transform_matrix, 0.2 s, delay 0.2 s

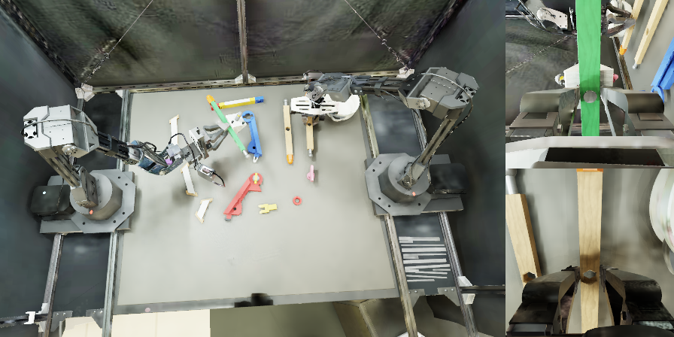R 235 -212 33, 2 1 -100, -7 -100 -1, 20. L 167 64 153, 48 -88 -5, -3 5 -100, 20. Camera -283 1 1022, 34 -1 -94, -5 -100 -1
right matrix: 0.997 -0.073 0.017 0.235 -0.073 -0.997 0.005 -0.212 0.016 -0.006 -1.000 0.033; gripper: 0.020
left matrix: -0.876 -0.029 0.481 0.167 -0.482 0.046 -0.875 0.064 0.004 -0.999 -0.054 0.153; gripper: 0.020

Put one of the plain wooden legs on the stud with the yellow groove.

right matrix: 0.998 -0.056 0.002 0.235 -0.056 -0.995 0.082 -0.163 -0.003 -0.082 -0.997 0.103; gripper: 0.000
left matrix: -0.877 -0.029 0.480 0.167 -0.481 0.045 -0.876 0.064 0.004 -0.999 -0.053 0.153; gripper: 0.000
